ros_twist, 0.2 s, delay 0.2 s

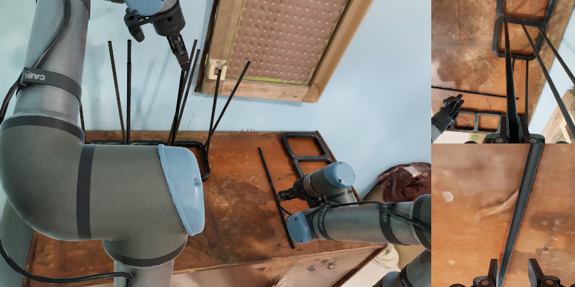R 449 -357 60, 37 6 -93, -14 99 1, 34. L 619 42 471, 6 -42 -91, 99 14 0, 12. Camera -110 198 920, 67 -28 -69, -20 -96 20

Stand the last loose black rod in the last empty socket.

right_twist: {linear: {x: 0.000, y: -0.001, z: -0.016}, angular: {x: -0.03, y: 0.30, z: -0.16}}
right_gripper: {position: 0.034}
left_twist: {linear: {x: 0.000, y: -0.004, z: -0.011}, angular: {x: 0.00, y: 0.00, z: 0.00}}
left_gripper: {position: 0.000}
